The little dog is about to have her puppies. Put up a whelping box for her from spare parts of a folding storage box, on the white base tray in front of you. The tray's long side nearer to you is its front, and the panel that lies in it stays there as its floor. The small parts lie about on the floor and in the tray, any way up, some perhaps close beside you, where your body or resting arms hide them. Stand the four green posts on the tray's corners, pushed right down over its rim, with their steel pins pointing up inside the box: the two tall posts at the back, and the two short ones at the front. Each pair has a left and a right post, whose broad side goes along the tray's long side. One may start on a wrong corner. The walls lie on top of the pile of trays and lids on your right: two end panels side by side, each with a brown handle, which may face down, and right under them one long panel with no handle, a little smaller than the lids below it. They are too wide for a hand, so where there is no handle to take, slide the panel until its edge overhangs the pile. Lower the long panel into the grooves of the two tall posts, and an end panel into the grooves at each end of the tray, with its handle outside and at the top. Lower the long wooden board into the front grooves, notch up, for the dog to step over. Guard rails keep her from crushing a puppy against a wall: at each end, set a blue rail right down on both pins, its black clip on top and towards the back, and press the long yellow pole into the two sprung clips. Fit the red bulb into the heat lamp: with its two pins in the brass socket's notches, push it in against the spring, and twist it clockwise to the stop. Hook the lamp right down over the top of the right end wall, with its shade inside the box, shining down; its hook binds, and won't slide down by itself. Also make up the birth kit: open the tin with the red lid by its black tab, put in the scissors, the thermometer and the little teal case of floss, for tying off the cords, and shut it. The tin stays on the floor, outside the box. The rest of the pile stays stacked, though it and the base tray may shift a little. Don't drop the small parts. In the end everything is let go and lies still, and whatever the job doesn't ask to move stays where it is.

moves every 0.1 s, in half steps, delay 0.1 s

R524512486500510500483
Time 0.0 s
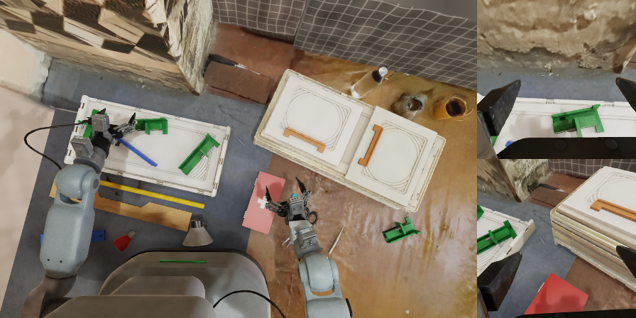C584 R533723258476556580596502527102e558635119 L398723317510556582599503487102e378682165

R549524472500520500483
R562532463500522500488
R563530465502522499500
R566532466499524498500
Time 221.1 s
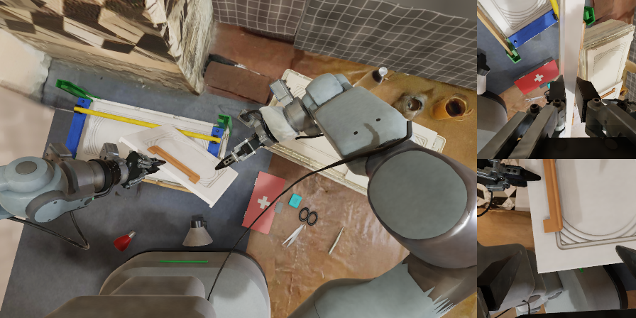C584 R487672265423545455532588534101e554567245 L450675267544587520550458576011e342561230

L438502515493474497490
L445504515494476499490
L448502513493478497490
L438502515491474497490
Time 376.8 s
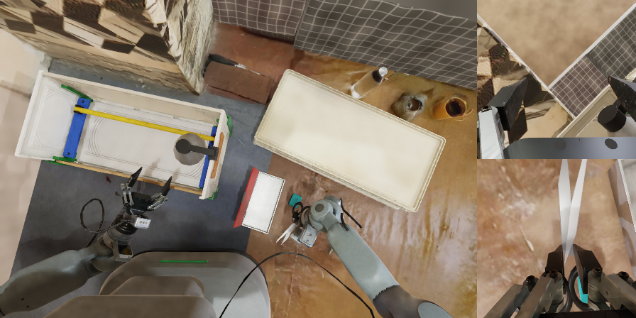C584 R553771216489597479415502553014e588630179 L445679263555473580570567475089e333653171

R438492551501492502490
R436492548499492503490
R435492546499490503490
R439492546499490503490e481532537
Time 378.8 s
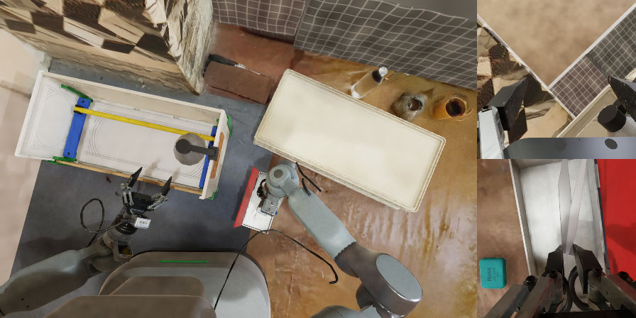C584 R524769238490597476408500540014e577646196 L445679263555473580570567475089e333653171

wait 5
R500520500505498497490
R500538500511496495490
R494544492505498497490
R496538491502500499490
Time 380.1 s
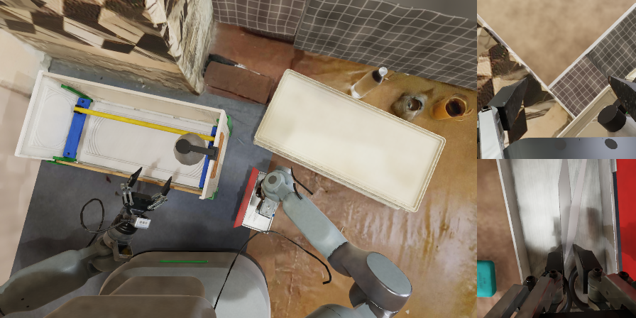C584 R524778238493598482408500539014e575650196 L445679263555473580570567475089e333653171

R497518495e496500515
R502516499
R501516502
R498516501
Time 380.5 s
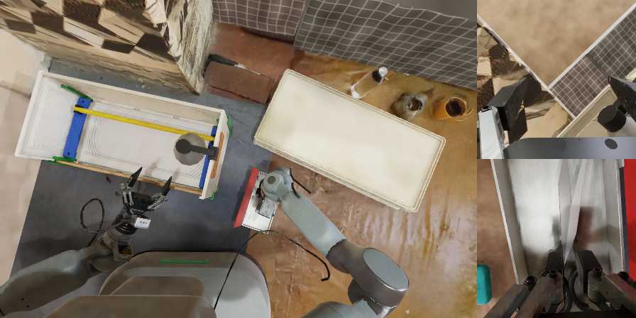C584 R524781238493598482408500539014e574650198 L445679263555473580570567475089e333653171

R497510499
R499504498
hold
hold
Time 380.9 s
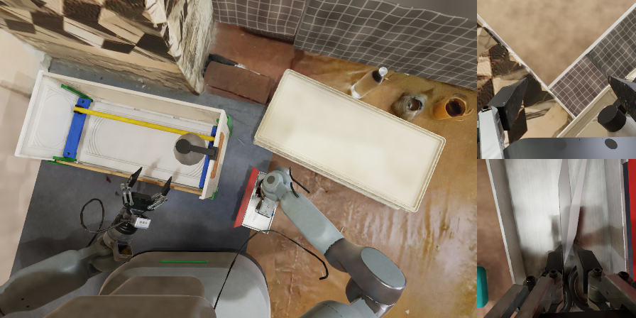C584 R524783238493598482408500539014e573651198 L445679263555473580570567475089e333653171

hold
R499502498500498500525
R499500498500498500525
R499500498500500500520
R499500498500500500506
hold
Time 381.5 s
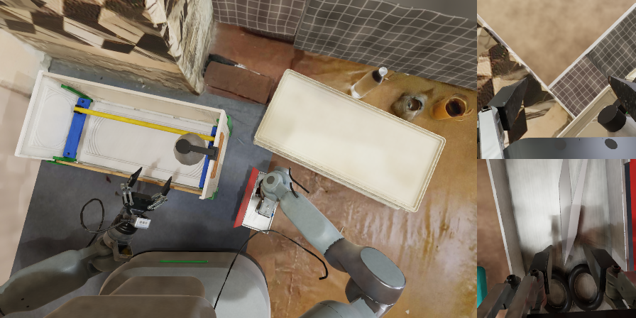C584 R524783238493598482408501538037e574651198 L445679263555473580570567475089e333653171

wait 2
R502470506
R503440512
R506424523
R502424525
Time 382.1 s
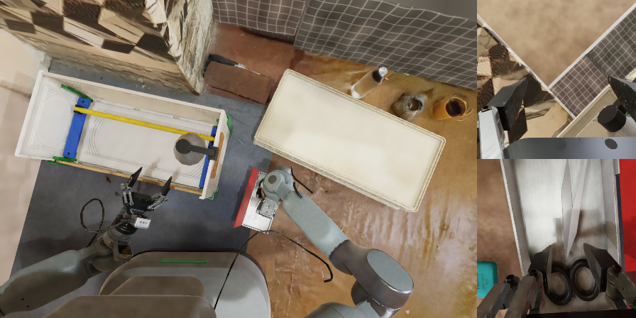C584 R525776238493598481408501538038e576648198 L445679263555473580570567475089e333653171

R501456516
R501484512
R501496502
R502498503
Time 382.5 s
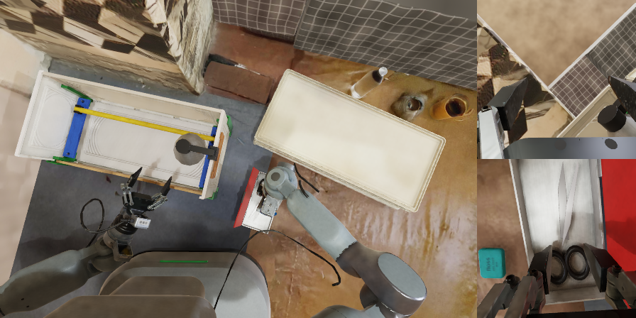C584 R524769240493598482408500538038e579644197 L445679263555473580570567475089e333653171

R502498503
R502498503
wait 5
R530500492511502495533
R559498484522504490533
R544498476513502491522
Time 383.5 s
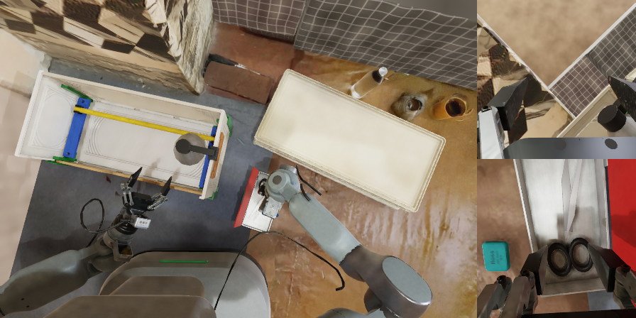C584 R530768241496599489408501540056e581641195 L445679263555473580570567475089e333653171

R532496476514500493506
R549496479523502492500
R540500471513502494500
R530500473511502495500
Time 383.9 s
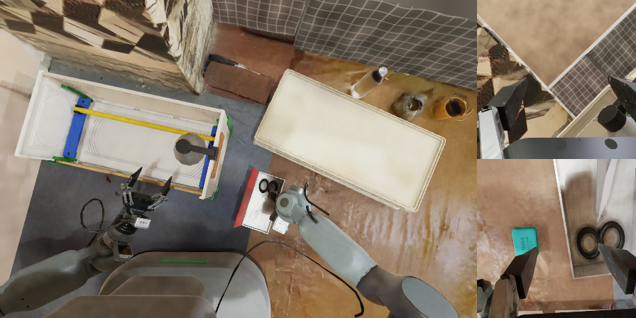C584 R541767238503600502409502542070e586633188 L445679263555473580570567475089e333653171

R535498484517502493500
R544500473514502493500
R517502479508500497500
R513502484505500497500
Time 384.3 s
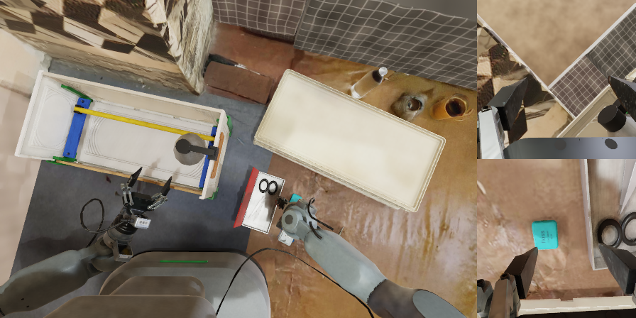C584 R548767236508599513410501544070e589627184 L445679263555473580570567475089e333653171

R514500488508500497500
R519500485508500497500
R514502486505500497500
R510502486503500498500
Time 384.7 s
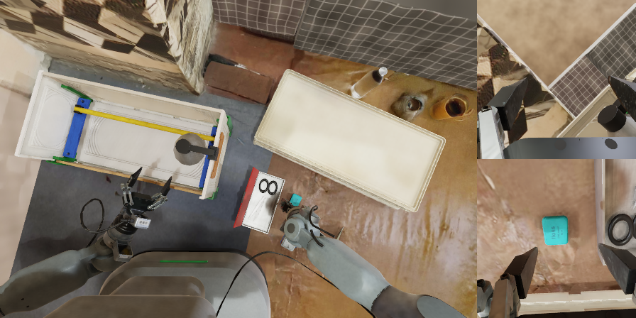C584 R552766235511598519410501544070e590624183 L445679263555473580570567475089e333653171

R509500489504500499500
R511500488504500499500
R511502488503500498500
R505502489
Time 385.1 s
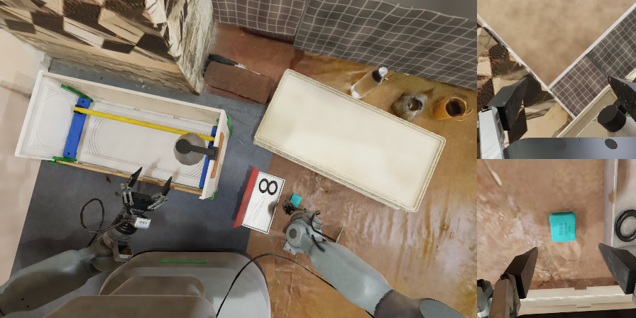C584 R555766234512597522411501545070e590622182 L445679263555473580570567475089e333653171

R499502491
R497502495
R497502495
R497502495
R497502495
R497502495
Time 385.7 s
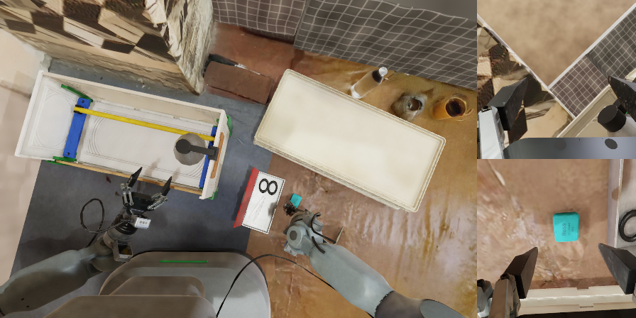C584 R556766233513597522411501545070e590622182 L445679263555473580570567475089e333653171

hold
hold
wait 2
R502528506503500501500
R503552512
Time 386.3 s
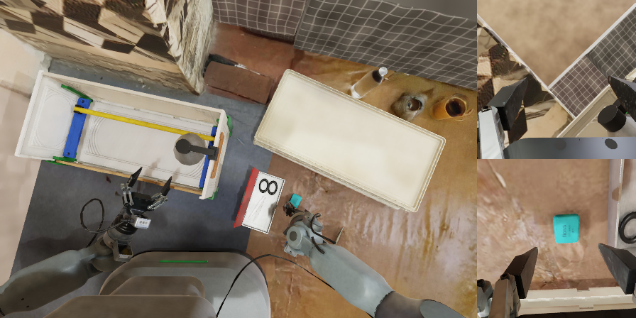C584 R556767233512597523411501545070e590623182 L445679263555473580570567475089e333653171

R509550506
R513538508
R511534512
R508530509501502497500
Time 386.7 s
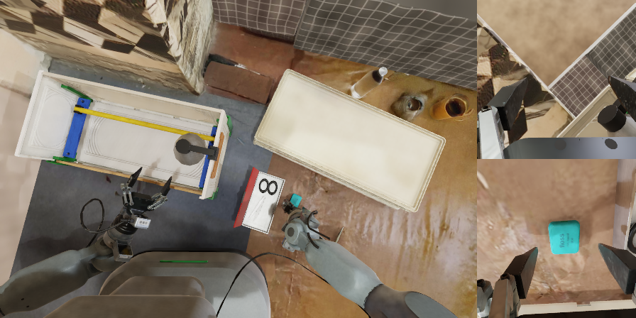C584 R556776235512596523411500545070e588630182 L445679263555473580570567475089e333653171

R509524506
R508514504
R509512506
R504514507
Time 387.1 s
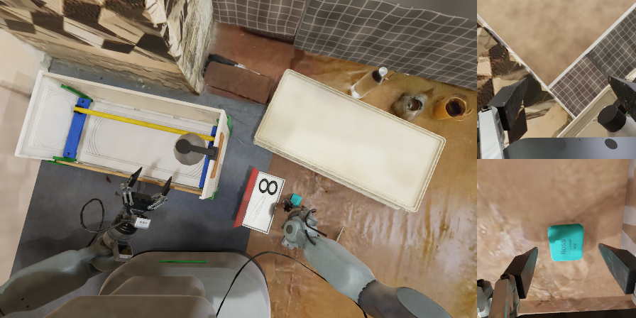C584 R557780235513596524411501545070e586634183 L445679263555473580570567475089e333653171

R503516505
R506516506
R506514506
R506510506
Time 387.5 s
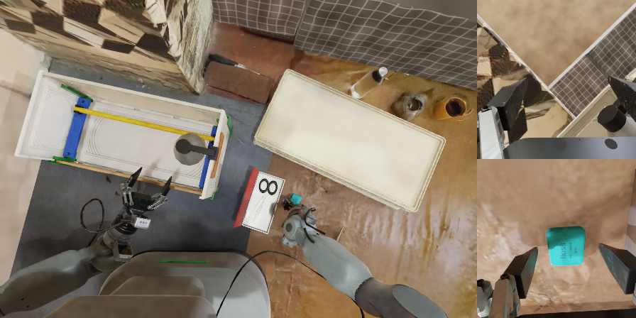C584 R557783236513596524411501545070e585636183 L445679263555473580570567475089e333653171

R505506504500500500460
R504502502500500500460
R503502501500500500460
R503502501500500500460
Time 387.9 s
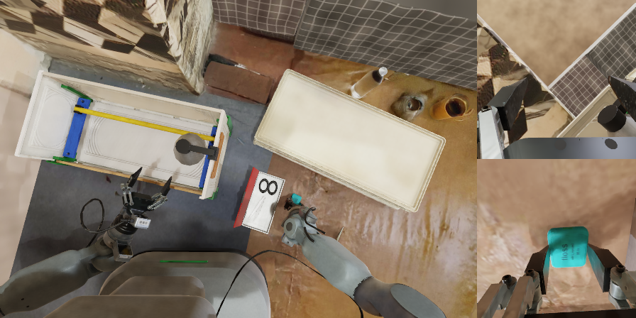C584 R557784237513596524411501545042e585637183 L445679263555473580570567475089e333653171

R503500501500500500460
R503500501499500498460
hold
hold
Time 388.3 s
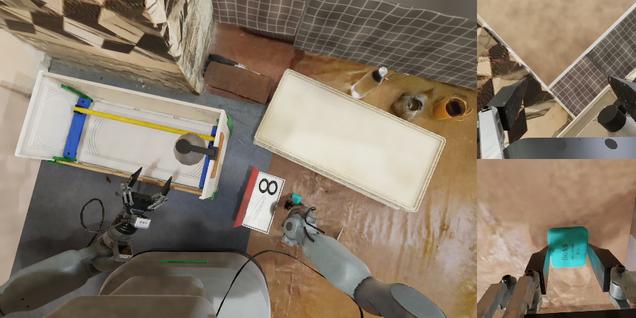C584 R557784237513596524411501545042e585637183 L445679263555473580570567475089e333653171

hold
hold
R500462500
R500424500
R471426517502496503490
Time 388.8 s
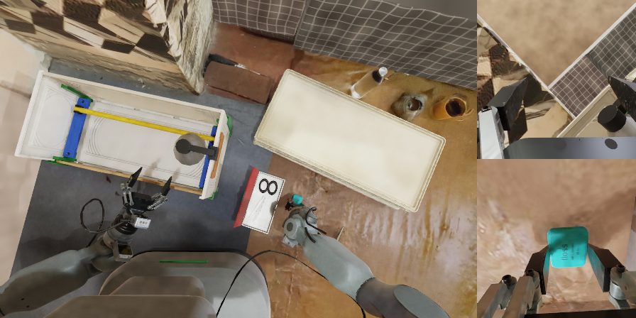C584 R558780236514596523411502546042e586635183 L445679263555473580570567475089e333653171

R439448531502492503490
R440466528502492503490
R438476534502492503490
R434482534499490503490
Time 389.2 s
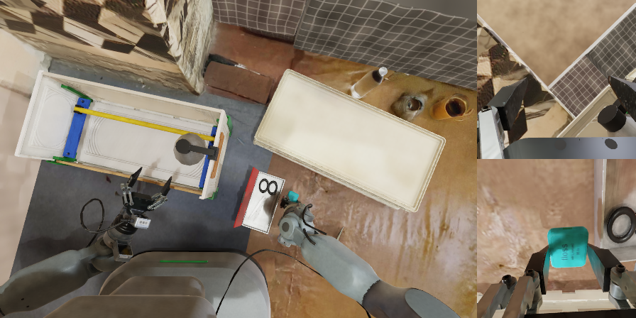C584 R551770240513596524409502542042e587631184 L445679263555473580570567475089e333653171

R426482540502490503490
R451486531502494503490
R457488522501496502490
R464488522500496500490
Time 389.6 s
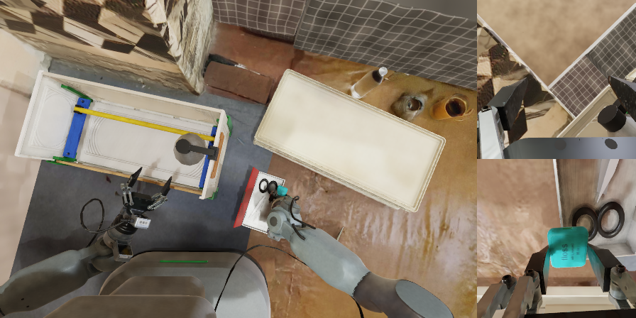C584 R540768246511596524407501537042e585635187 L445679263555473580570567475089e333653171

R457488522501494504490
R469488518
R476490514e493516497
R476492514501498502490e492514496
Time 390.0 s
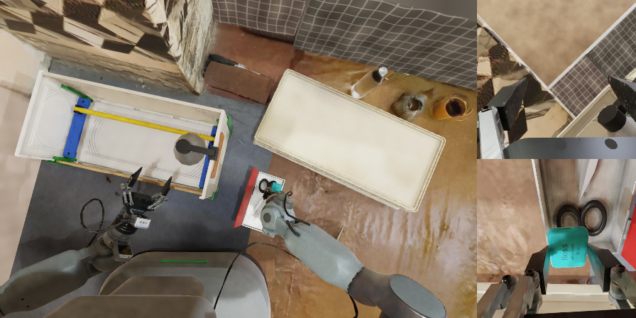C584 R534767249510597524406501534042e584638188 L445679263555473580570567475089e333653171

R479494509
R482494509501496502490
R482492512
R481492511
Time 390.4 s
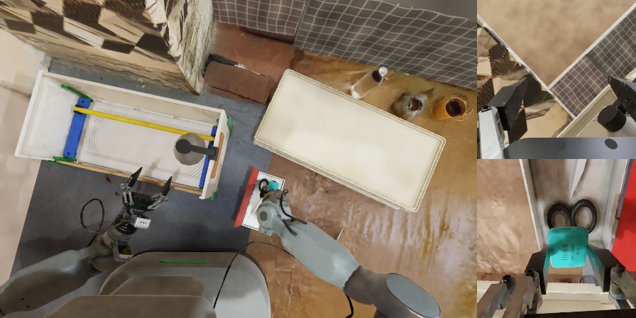C584 R532766250509597524405501532042e583640188 L445679263555473580570567475089e333653171

R483494507
R489494505
R495496503
R495496503
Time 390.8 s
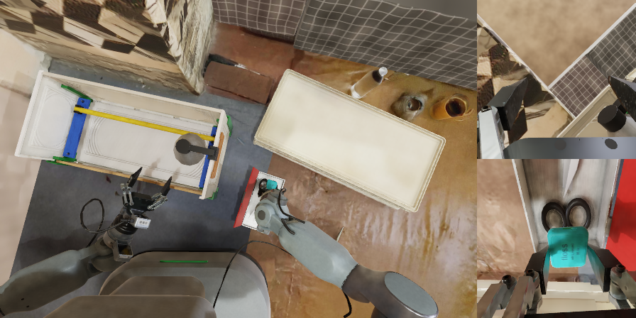C584 R530766251509597525405500532042e582641188 L445679263555473580570567475089e333653171

R495496503
R495496503
R495496503
R497498502
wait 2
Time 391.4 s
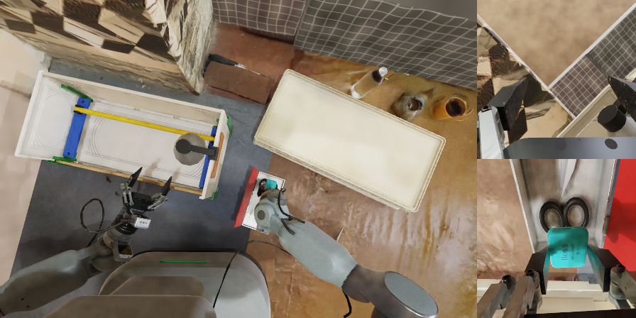C584 R529765251508596525405500532042e582641188 L445679263555473580570567475089e333653171

hold
R497518499503498498490
R497538499507498496490
R501534490
R507532488
R506530498502500499490
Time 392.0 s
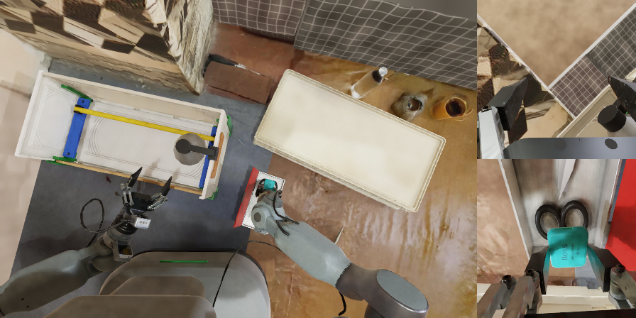C584 R528770252509596528405500531042e580645188 L445679263555473580570567475089e333653171

R504532495
R504522492
R506518494
R504518495
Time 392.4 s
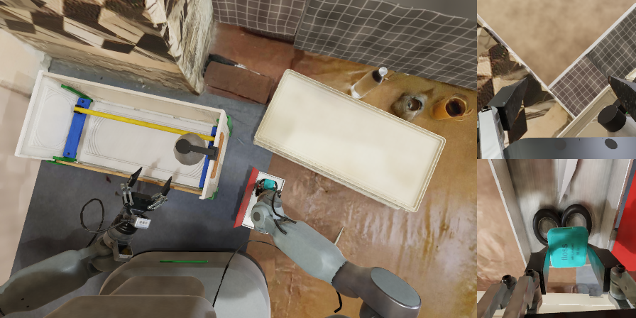C584 R528774252510595529405500531042e578647189 L445679263555473580570567475089e333653171

R503520493
R503520493
R506520494
R506520494
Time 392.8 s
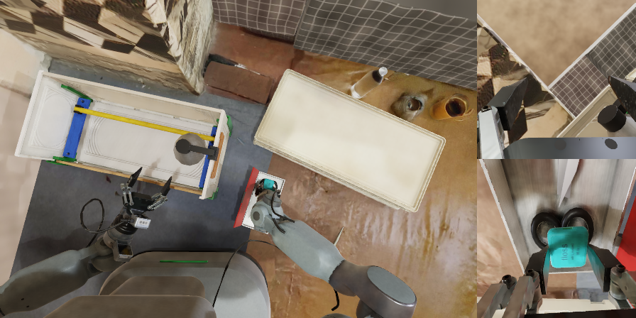C584 R528777252510595529405500531042e577648189 L445679263555473580570567475089e333653171

R506514494
R504508495
R502504496
R501504494
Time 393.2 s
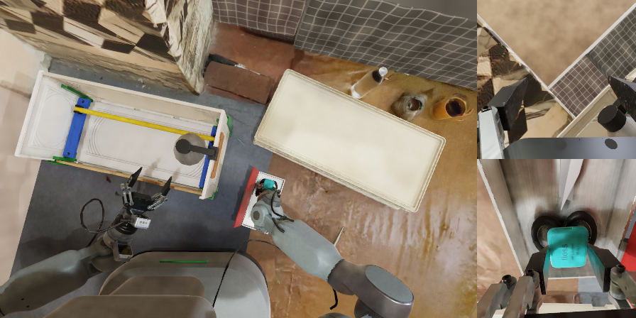C584 R529779252510595529405500531042e577649189 L445679263555473580570567475089e333653171

R502504496
R501502497
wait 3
R500500500500500500525
R500500500500500500525
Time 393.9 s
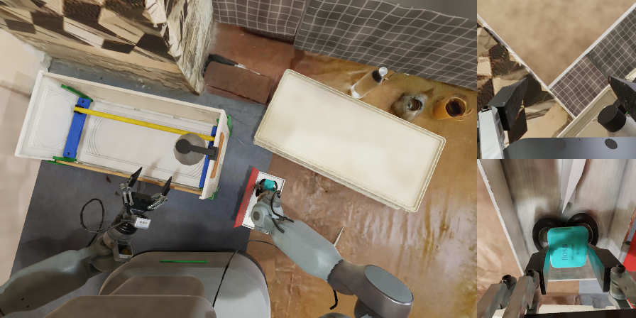C584 R529780252510595529405501531042e577649189 L445679263555473580570567475089e333653171

R500500500500500500522
R500500500500500500507
hold
hold
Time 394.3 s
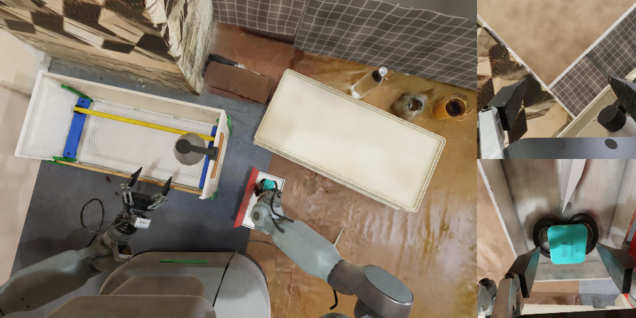C584 R529780252510595529405501531065e577649189 L445679263555473580570567475089e333653171

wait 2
R496472491
R495444482
R491428479
R487424484
R488454493
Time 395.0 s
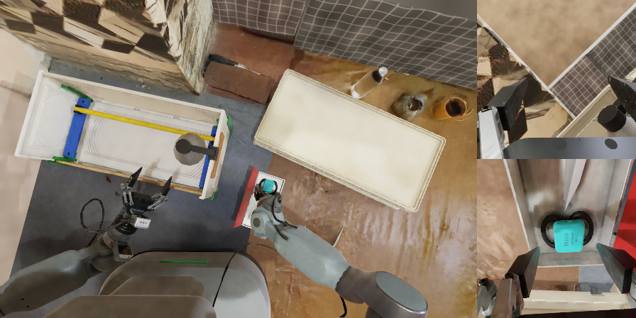C584 R528769248511595528405501531066e580644187 L445679263555473580570567475089e333653171

R493484500
hold
hold
R502498503
R502498503
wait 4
R524500482498502501481
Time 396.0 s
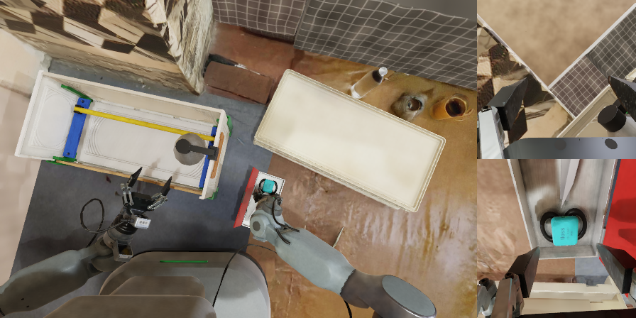C584 R527766247510595529405501531066e583640186 L445679263555473580570567475089e333653171

R548500463495504503481
R561502452494506502487
R557500455494506502500
R555500453492506503500
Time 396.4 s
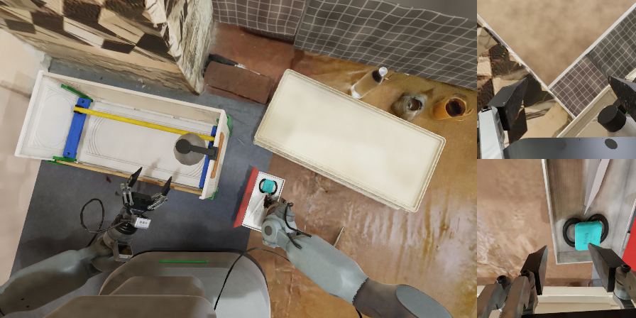C584 R537766240509596525406500534047e586633184 L445679263555473580570567475089e333653171

R557500455494504502500
R558502454494504502500
R559504451493506504500
R564504452494506502500
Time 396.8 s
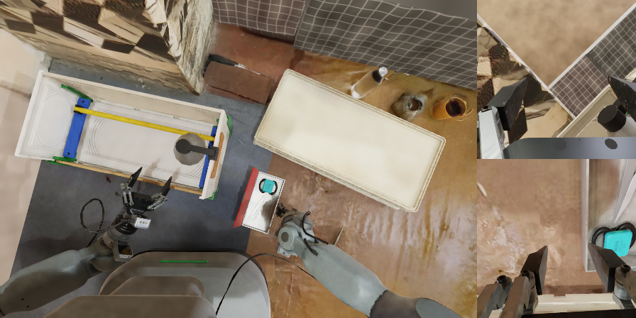C584 R547765231507598521407498537047e590623181 L445679263555473580570567475089e333653171

R565504449493504500500
R562504449492504503500
R564504448492506503500
R566504448493506500500
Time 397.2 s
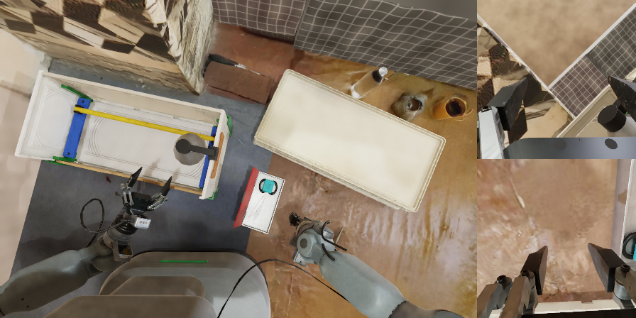C584 R559765223505599517409498541047e592614180 L445679263555473580570567475089e333653171

R564506448493504500500
R564504448491504501500
R564504448491506501500
R566504448493506500500
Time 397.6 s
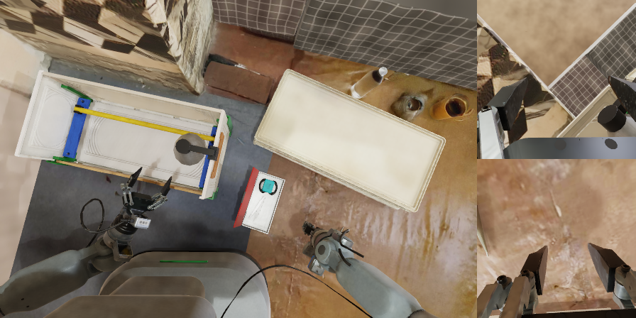C584 R570766213504599512410498544047e593607180 L445679263555473580570567475089e333653171

R565504447492504503500
R567502446492504503500
R568502447493506500500
R560502450493504500500
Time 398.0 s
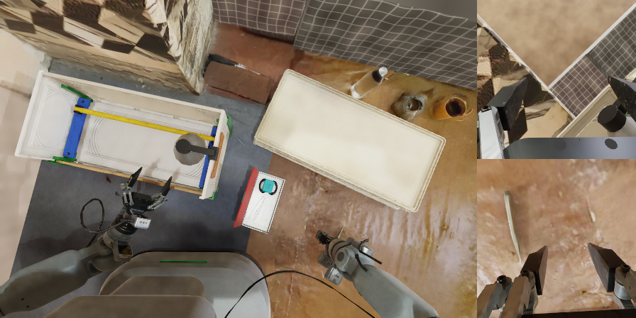C584 R582766204501600508412498548047e594603180 L445679263555473580570567475089e333653171

R542502465494502499500
R536502471494502499500
R530502473497502502500
R536502471496504501500
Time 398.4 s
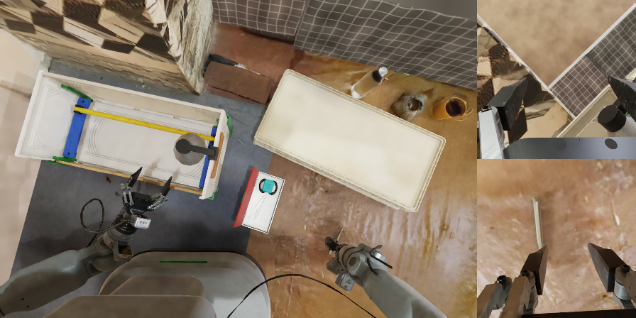C584 R589766198500600505413498549047e594601180 L445679263555473580570567475089e333653171

R531502474
R523500480
R519500482
R518500483497502499500
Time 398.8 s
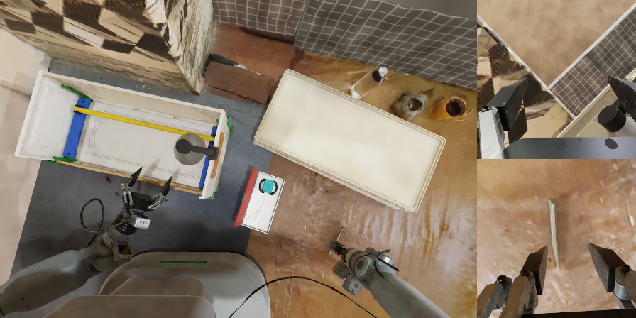C584 R594766195500600503414499551047e594601180 L445679263555473580570567475089e333653171

R517502486
R516502484
R516502484496500501500
R510500486
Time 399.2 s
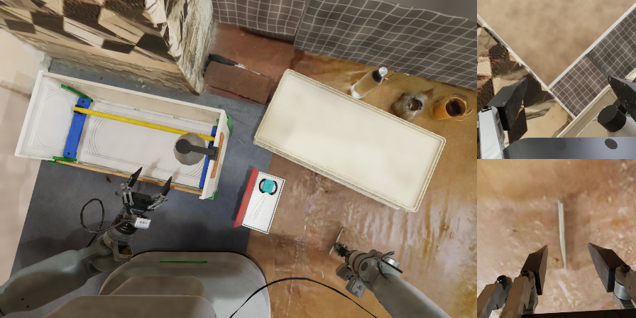C584 R597766193500600502414499552047e594601180 L445679263555473580570567475089e333653171

R507500496
hold
hold
R499530503502504499500
R494552506502508499500
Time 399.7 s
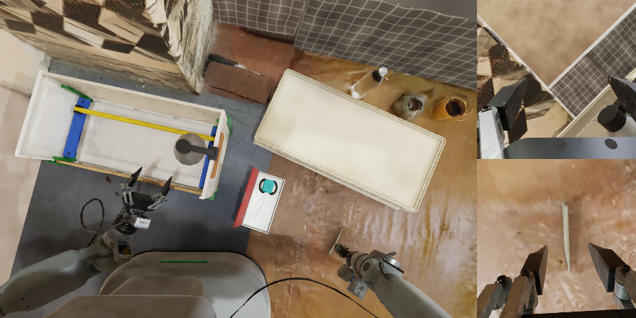C584 R598767192500600501415499552047e594602180 L445679263555473580570567475089e333653171

R492550506500508500500
R501538509
R504532507502504499500
R501530504
